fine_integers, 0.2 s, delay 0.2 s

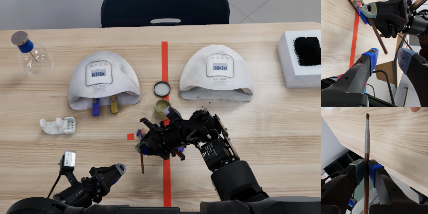R 237 66 75, -6 80 -60, -39 -57 -72, 4. L 166 102 145, 57 -71 -40, 13 -41 90, 27. Camera -3 -4 867, 41 2 -91, -2 -100 -3
23722,6574,7468,-21915,4090,2794,377,16566,10181,14504,19613,5152,5336,2719

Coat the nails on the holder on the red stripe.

23544,6515,8229,-21983,4113,2841,0,16576,10183,14497,19616,5151,5333,2800
